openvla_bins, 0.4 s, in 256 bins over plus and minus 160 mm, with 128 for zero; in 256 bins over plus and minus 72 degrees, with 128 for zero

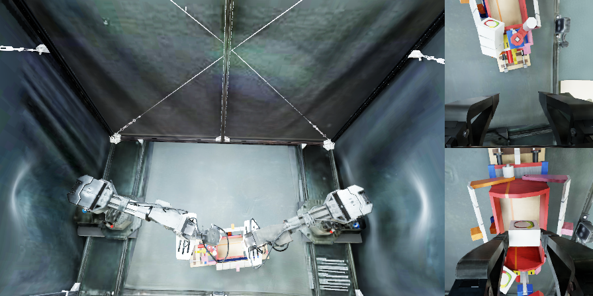R 97 384 985, -5 44 89, 6 90 -44, 35. L -125 346 910, 1 57 82, -9 82 -56, 53. Camera 1235, 2 -45 -89

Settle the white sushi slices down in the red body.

128 128 128 128 128 128 0 138 107 154 107 143 125 218
